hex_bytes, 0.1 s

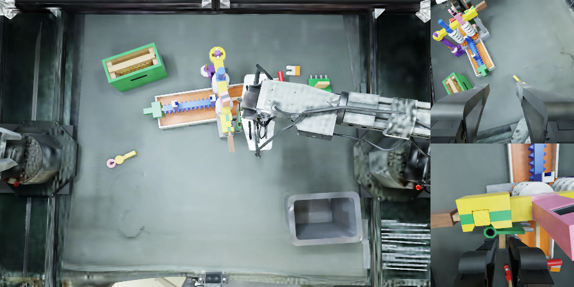R 73 607 100, -1 100 1, -4 -1 100, 8. L -315 397 21, 68 73 -1, -30 27 -92, 32. Camera 717, 0 100 7, 100 0 0

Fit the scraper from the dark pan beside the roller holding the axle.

7FD800809800800800FFF8008008008008008007FF
